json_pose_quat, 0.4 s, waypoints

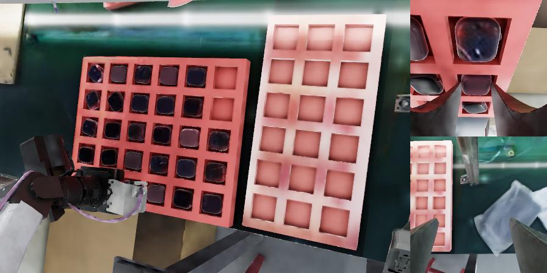R 269 -252 307, 82 -1 -57, -2 -100 -1, 87. L 194 354 32, -1 0 -100, -100 -5 1, 37. Camera 319 -169 723, 1 40 -92, 12 -91 -40
{"right": {"position": [0.269, -0.252, 0.307], "rotation": [0.002, -0.886, 0.012, -0.464], "gripper": 0.087}, "left": {"position": [0.194, 0.354, 0.032], "rotation": [0.002, 0.726, -0.688, -0.003], "gripper": 0.037}}

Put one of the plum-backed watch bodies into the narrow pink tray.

{"left": {"position": [0.193, 0.352, 0.026], "rotation": [0.013, 0.710, -0.704, -0.007], "gripper": 0.036}}
